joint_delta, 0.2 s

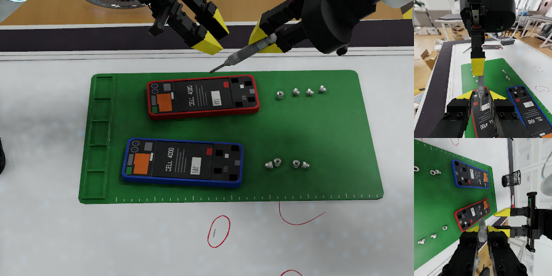R joints -79 53 -35 87 -45 55 -76, 845 -56 122, 14 71 -69, 18 67 72, 14. L joints 88 35 34 74 27 36 12, 859 -2 127, -18 -67 -72, -96 26 0, 30. Camera -4 29 846, 68 -1 -73, -2 -100 0

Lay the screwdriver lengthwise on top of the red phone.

R500500500500500500500486 L489490516502499516504501
